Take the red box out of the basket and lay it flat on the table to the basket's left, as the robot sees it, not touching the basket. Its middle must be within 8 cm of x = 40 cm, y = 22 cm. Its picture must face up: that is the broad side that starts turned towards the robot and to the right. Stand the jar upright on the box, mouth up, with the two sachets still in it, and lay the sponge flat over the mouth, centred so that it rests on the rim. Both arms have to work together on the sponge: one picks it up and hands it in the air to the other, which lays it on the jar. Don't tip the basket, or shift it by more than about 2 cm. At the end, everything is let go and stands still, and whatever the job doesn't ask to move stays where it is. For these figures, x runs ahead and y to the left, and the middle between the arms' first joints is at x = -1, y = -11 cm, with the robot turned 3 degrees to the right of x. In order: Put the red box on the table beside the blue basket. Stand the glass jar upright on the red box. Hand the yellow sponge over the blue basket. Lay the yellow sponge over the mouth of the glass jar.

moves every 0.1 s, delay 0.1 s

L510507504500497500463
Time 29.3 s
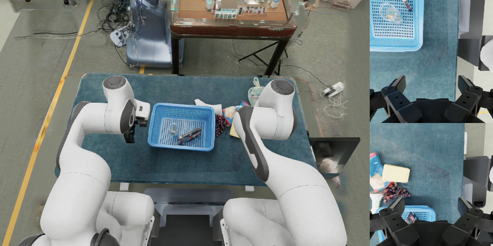C562 R571721358499600503493503400085e565639238 L446726359500600496496496400085e441638244

L519515507500495500463
L537529513500490500465
L552543517500487500480
L564555520499484500500
L569562522498483500500
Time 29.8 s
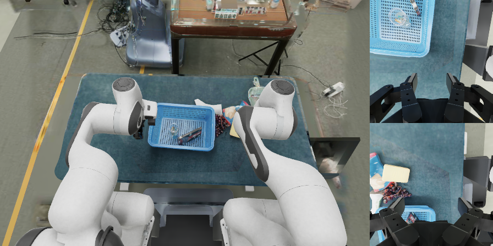C562 R571721358499600503493503400085e565639238 L454730363500600500505500400048e442637248

L571564523497482499500
L571564524497481499500
L571562526497481499500
L573559527497481498500
L571556527497482498500
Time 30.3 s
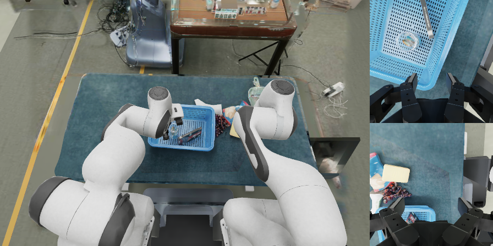C562 R571721358499600503493503400085e565639238 L478750371499600503528503404048e447631269

L566554527497483498500
L553547524497487499500
L542539520497490499500
L526527515497493500500
L515517510498496500500
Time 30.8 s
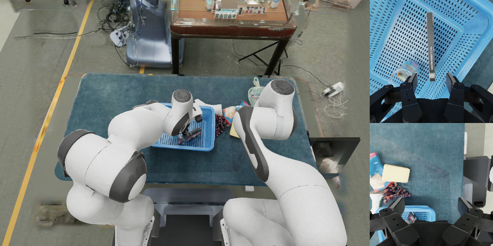C562 R571721358499600503493503400085e565639238 L498765379500600502545501411048e452632294

L508510506
L504506503
L503505502
L502506501
L502506501
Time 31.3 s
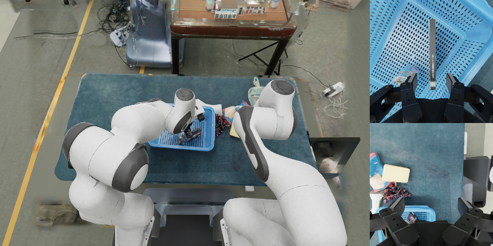C562 R571721358499600503493503400085e565639238 L500767380500600501547500412048e452633300

L503505501
L503504501
L503503501
L502501500
hold
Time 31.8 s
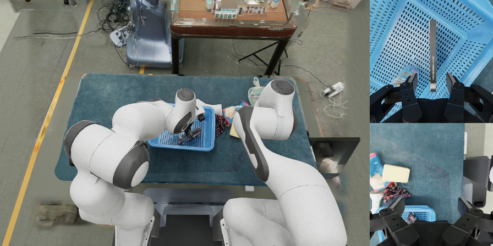C562 R571721358499600503493503400085e565639238 L501768381500600500547500412048e452634301

hold
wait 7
L505507502
L511515504
L516525506
L520534508
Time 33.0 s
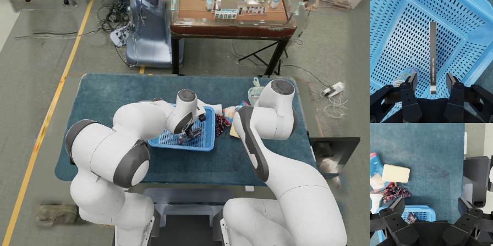C562 R571721358499600503493503400085e565639238 L502769381499600501547502412048e453634303

L518539508
L514540508497499499500
L508531508
L505520507
L503510506
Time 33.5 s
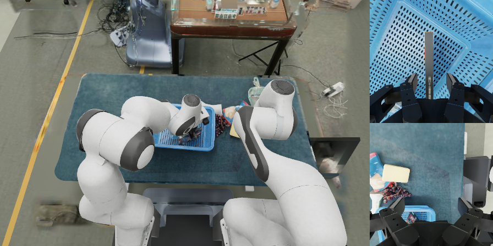C562 R571721358499600503493503400085e565639238 L507780382500600500547500412048e454638313

L502504505
L501501504
L501502503
L500502502
L500503502
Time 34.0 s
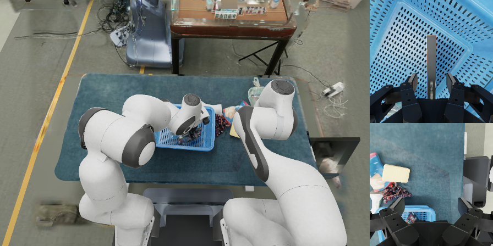C562 R571721358499600503493503400085e565639238 L507781383500600500548500412048e455639316

L500503501
L501503501
L501502500
hold
hold
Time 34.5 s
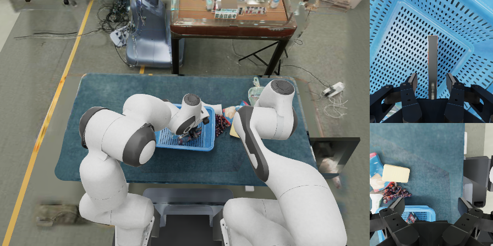C562 R571721358499600503493503400085e565639238 L507782384500600500548500412048e455640316

hold
hold
L499498500501500500460
L499498500501500500460
L499498500501500500460
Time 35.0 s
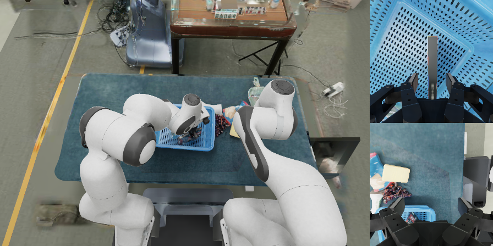C562 R571721358499600503493503400085e565639238 L507782384500600500548500412039e455640317

L499497499500500500469
L499497499500500500485
L499497499500500500492
L499484499500500500493
L499471499500500500493
L499448499
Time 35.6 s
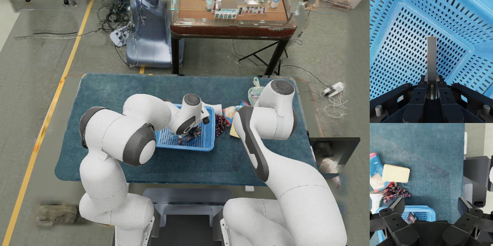C562 R571721358499600503493503400085e565639238 L507781384500600500548500412007e455639315

L499429497
L491414496498500499493
L484408495498499497493
L458429494494493492493
L437452493490488487493
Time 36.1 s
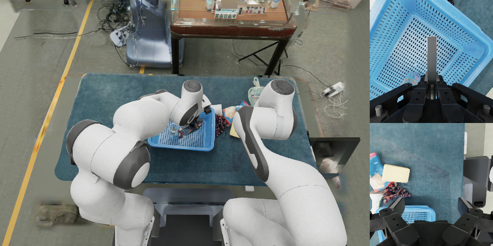C562 R571721358499600503493503400085e565639238 L507757385502600500551499414007e452633300

L418480493487484483493
L409499493486482481493
L409507491485481480493
L415507489485480480493
L421504490486480479493
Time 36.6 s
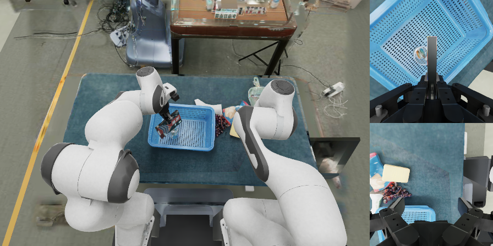C562 R571721358499600503493503400085e565639238 L476749385523597488568476431007e446631289

L424501492487480478493
L426502495487480478493
L427505498487480477493
L431516503487480476493
L433526508487480475493
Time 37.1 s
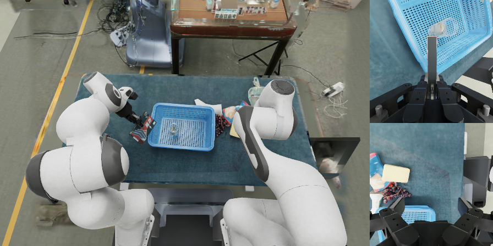C562 R571721358499600503493503400085e565639238 L443750380548586484576450459007e438632293

L446546511488482477493
L457563512489483478493
L476573513491487481493
L489576512494490483493
L499562512496494486493
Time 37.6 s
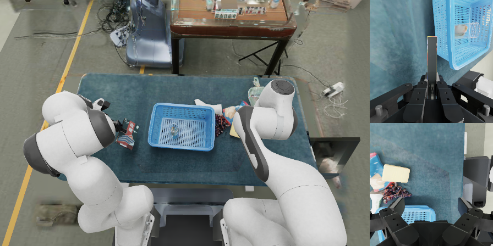C562 R571721358499600503493503400085e565639238 L423768379569571487570430487007e426639313

L502547513499496489493
L502525514502497492493
L502508514504498494493
L502498513505499495493
L503493512506499496493
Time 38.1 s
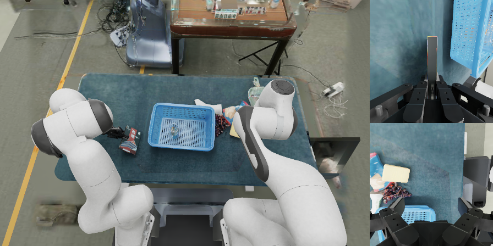C562 R571721358499600503493503400085e565639238 L422785379575565486565424495007e419650328

L504493510505499495493
L504494509505499495493
L504495506504499496493
L503496503503500497493
L502497501
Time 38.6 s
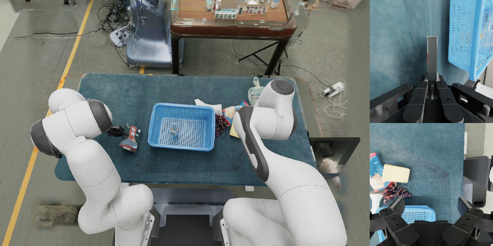C562 R571721358499600503493503400085e565639238 L422784382576564489563423492007e419650328

L502498500
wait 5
L500504500
L500508500
L500511500
L500515500
L500515500
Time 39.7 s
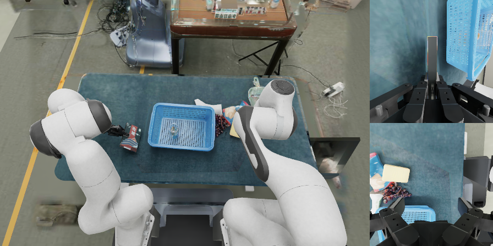C562 R571721358499600503493503400085e565639238 L423783382577563490562422491007e418650328

L499514500
L498512501
L498510502
L498508503500500501540
L498505502500500501540
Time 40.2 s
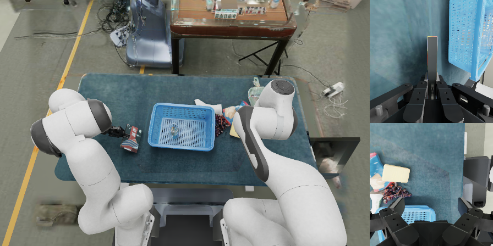C562 R571721358499600503493503400085e565639238 L423786382577562490562422491007e418651329

L498503501500500500540
L499501501500500500540
L490498501500500501540
L481495503500500501540
L481475502503504506528
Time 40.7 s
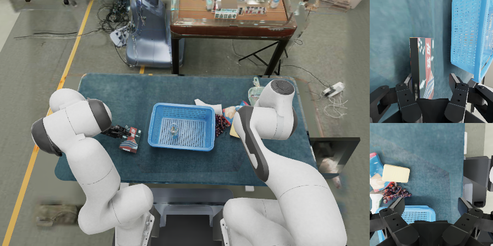C562 R571721358499600503493503400085e565639238 L422787383577563490562422491063e418651330

L484456499505509512515
L495432495509516519500
L505411493512519525500
L528411491513520530495
L547419487514520532495
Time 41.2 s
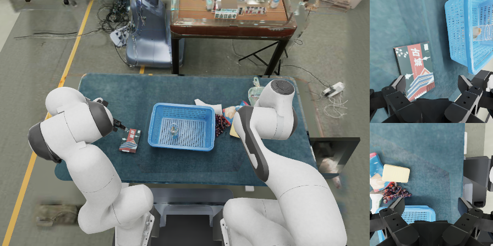C562 R571721358499600503493503400085e565639238 L417772387564576487571435474085e423644320

L570449484514518530500
L583477483513517527500
L587504482510515524500
L585519484509513522500
L581525488508512521500
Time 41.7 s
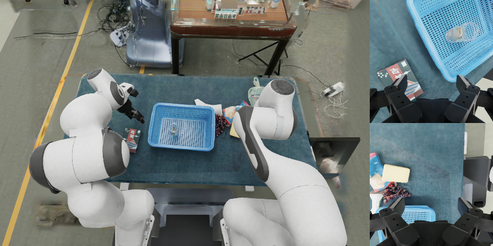C562 R571721358499600503493503400085e565639238 L445755390532594490578467447080e440632297

L578525492508511520500
L574522495508510519500
L571522499508510518500
L556520501507507515500
L543517503505505511500
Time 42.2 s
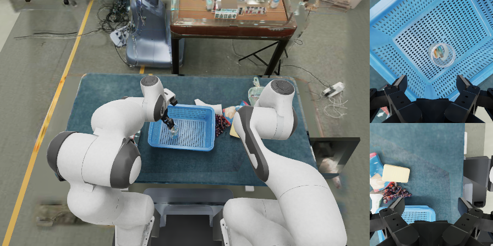C562 R571721358499600503493503400085e565639238 L477763389508600497573491432080e447632298

L522511505503502507500
L506506506502500505500
L496503505502499504500
L494501503502499503500
L493501502502499503500
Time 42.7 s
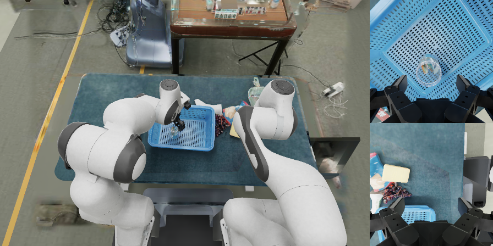C562 R571721358499600503493503400085e565639238 L486766390503600499570497429080e449634303

L493501501501498503500
L495501500
L497501499
L499501498
L500501498
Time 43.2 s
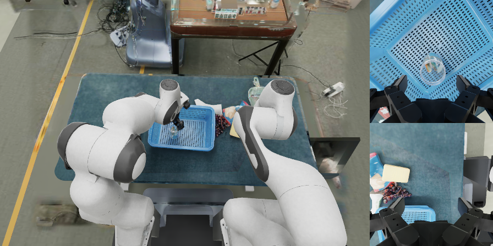C562 R571721358499600503493503400085e565639238 L485766391500600500571500430080e449634303

L501501498
L500501498
L500501498
hold
hold
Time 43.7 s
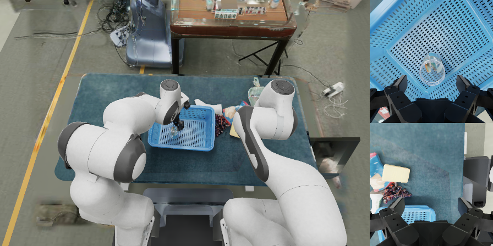C562 R571721358499600503493503400085e565639238 L485766391500600500571500430080e450634303

hold
L501509500
L502519501
L502529501
L503536502
L502537502
L502535502
L502523503
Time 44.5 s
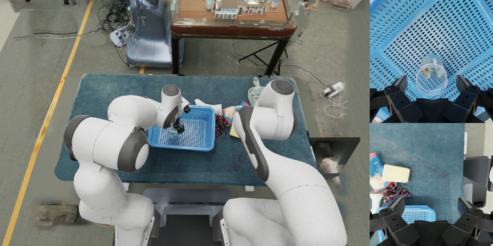C562 R571721358499600503493503400085e565639238 L485776390499600499571500430080e450636310

L502512503
L502502504
L502497505
L502495505
L502495505
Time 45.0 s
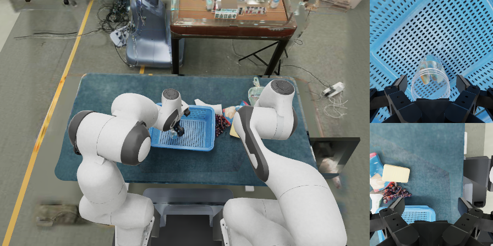C562 R571721358499600503493503400085e565639238 L485782390500600498571499430080e451638314

L501496505
L501496504
L500497502
L500498501
hold
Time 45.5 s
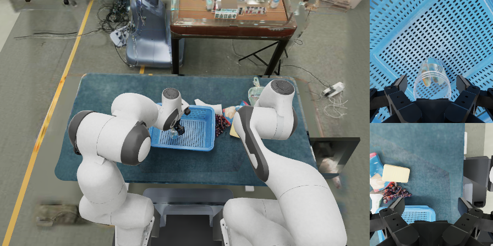C562 R571721358499600503493503400085e565639238 L485781391500600500571500430080e451638314

hold
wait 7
L499499499500500500460
L499499499500500500460
L499499498500500500460
L499499498500500500460
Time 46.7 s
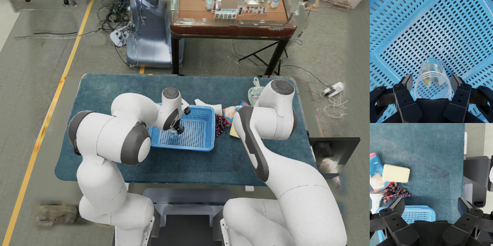C562 R571721358499600503493503400085e565639238 L485780391500600500571500430056e451638314

L499499498500500500460
L499499498500500500460
L499485498500500500460
L499471498
L499446498
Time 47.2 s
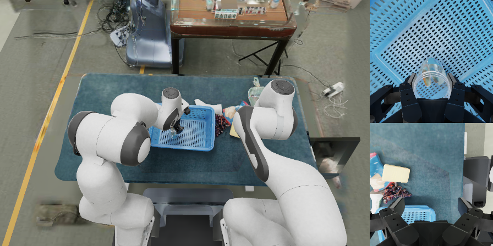C562 R571721358499600503493503400085e565639238 L485779391500600500571500430049e450637312

L500426498
L488416497500506498490
L475414496500511498490
L450437493500518497490
L429461491499522497490
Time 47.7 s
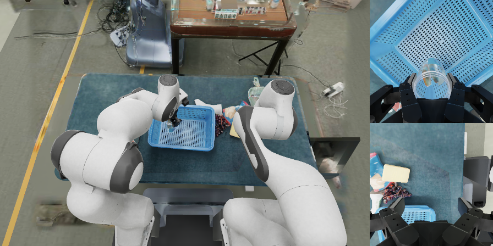C562 R571721358499600503493503400085e565639238 L480755390497600501568502427049e448632295

L416485488499525497490
L411500485498526497490
L413507484498527497490
L415507485499527497490
L421520488500526498490
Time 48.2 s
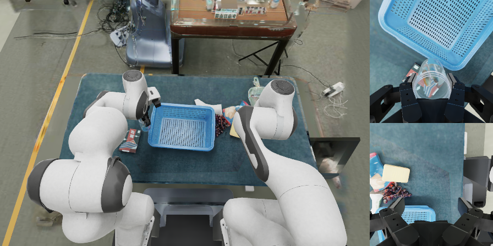C562 R571721358499600503493503400085e565639238 L448748386499600499544500410049e443630281

L426532491501525499490
L447553495502520500490
L465569498501515500490
L483569502500509500490
L493563505499506500490
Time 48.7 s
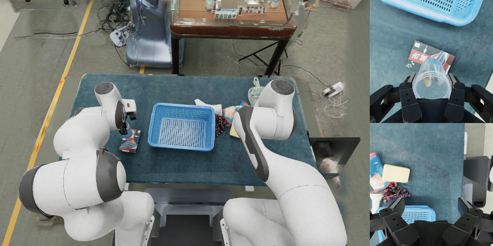C562 R571721358499600503493503400085e565639238 L425760380501600501522500403049e439630284

L497542508500504500490
L498524510500504500490
L499511510501503499490
L499503510502503499490
L499501511502503499490
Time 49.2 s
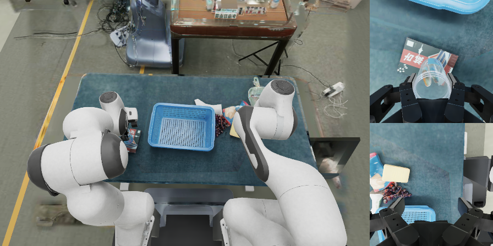C562 R571721358499600503493503400085e565639238 L424773379500600498520498402049e438632296

L500501510502503499490
L500502509
L500503507
L500504504
L499505502
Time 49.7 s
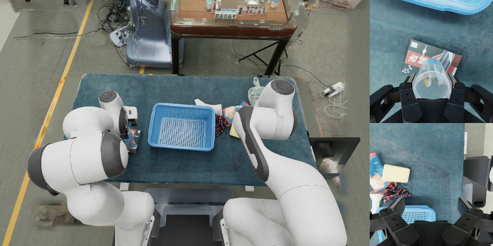C562 R571721358499600503493503400085e565639238 L424772381500600501517501402049e438632296

L499504501
L499502500
hold
hold
L500498499
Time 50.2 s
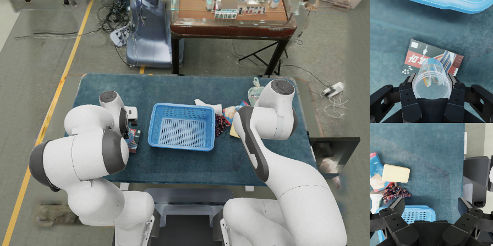C562 R571721358499600503493503400085e565639238 L423774382500600500518500402049e438632298

L500498499
L500498499
L501498499
L501498499
L501498499
L500498499
R501506508500494500500 L501503499
R503511515501488500500 L502507499
R505522529502478500500 L502512499
R507532541502470499500 L503516498
R508542550501464499500 L502516497
R510547554500462498500 L502514497
